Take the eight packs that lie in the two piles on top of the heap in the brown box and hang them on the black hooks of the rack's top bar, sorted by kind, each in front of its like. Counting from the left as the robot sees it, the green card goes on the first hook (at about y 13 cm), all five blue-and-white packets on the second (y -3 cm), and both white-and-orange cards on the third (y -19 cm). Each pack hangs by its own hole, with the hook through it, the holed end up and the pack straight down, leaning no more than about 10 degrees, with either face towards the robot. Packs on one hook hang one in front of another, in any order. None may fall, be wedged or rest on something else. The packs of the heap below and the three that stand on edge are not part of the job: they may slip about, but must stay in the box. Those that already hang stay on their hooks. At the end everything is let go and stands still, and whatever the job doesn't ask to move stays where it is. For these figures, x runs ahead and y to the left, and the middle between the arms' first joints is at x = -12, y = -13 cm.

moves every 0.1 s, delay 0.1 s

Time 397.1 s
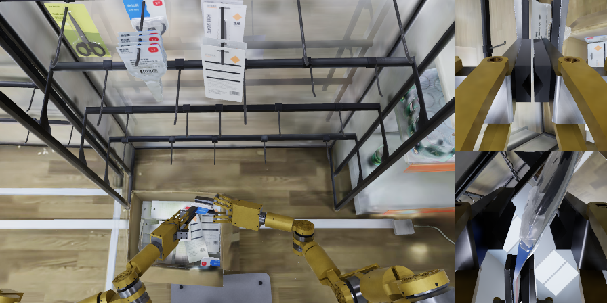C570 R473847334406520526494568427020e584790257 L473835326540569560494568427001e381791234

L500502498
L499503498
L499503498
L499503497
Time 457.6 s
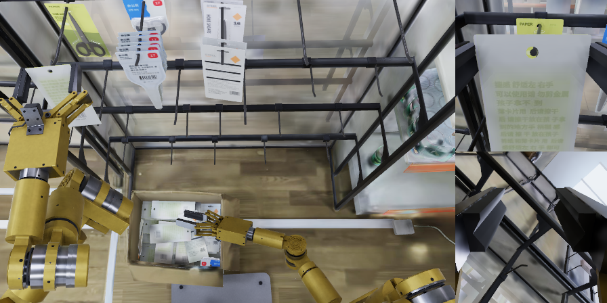C570 R463827318406520527467429437043e586790237 L420663362492518598600500508082e424698309

L498500503
L499500503
L500500502
L500501502
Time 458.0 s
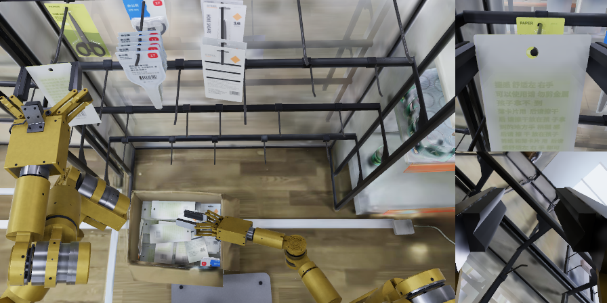C570 R463827318406520527467429437043e586790237 L420663362491517598600500509082e422699310

L500501503
L500501502
L499501502e492499504
L499501503e491499504
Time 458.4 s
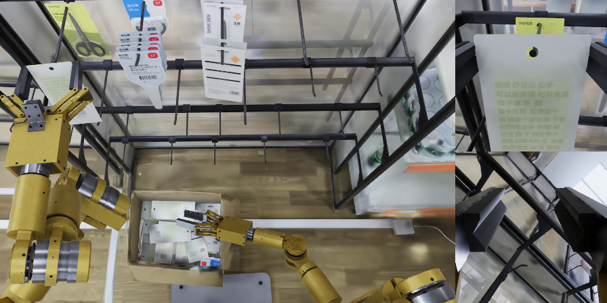C570 R463827318406520527467429437043e586790237 L420664363492518598600500508082e422699311

L498500503
L499501502
L500501502
L500501503
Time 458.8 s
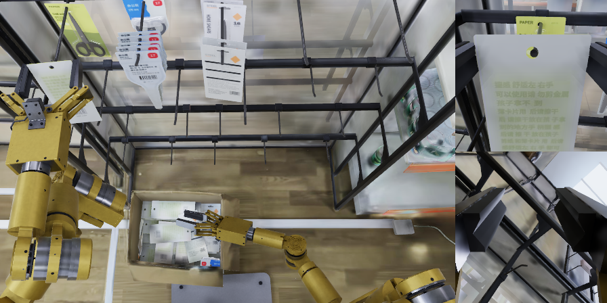C570 R463827318406520527467429437043e586790237 L420664364491518598600500509082e420699312

L500501502
L499501502
L499501502e493500503
L500501503e492500504
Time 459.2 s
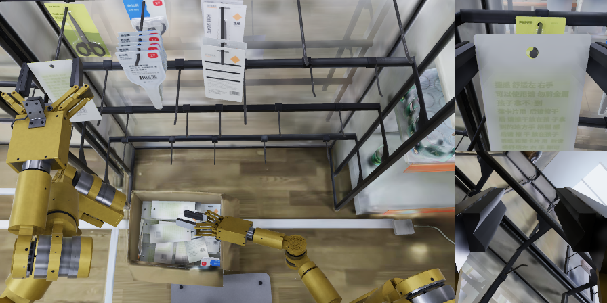C570 R463827318406520527467429437043e586790237 L420664365492518598600500509082e419700312

L499500503
L499501502
L499501502
L500501502
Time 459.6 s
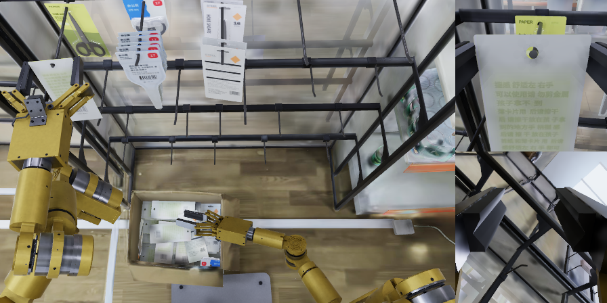C570 R463827318406520527467429437043e586790237 L420664366491518598600500509082e418700313

L500501502
L500501503
L499501503
L499502502e492500503
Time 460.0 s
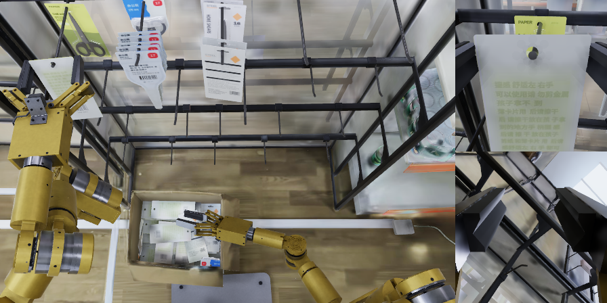C570 R463827318406520527467429437043e586790237 L420665367491518598600500509082e417700313

L500501502e492500503
L498500503
L499501502
hold
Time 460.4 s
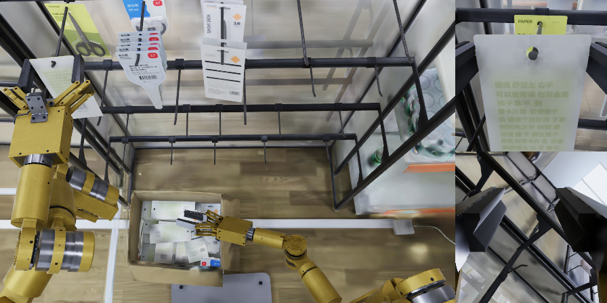C570 R463827318406520527467429437043e586790237 L420665368491518598600500509082e415701314

hold
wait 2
L500500500501500500514
L500500500501500500510
L500500500500500500508
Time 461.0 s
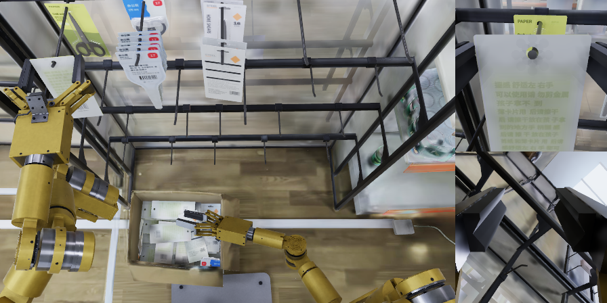C570 R463827318406520527467429437043e586790237 L420665368492517598600500509088e415701314

hold
hold
hold
hold
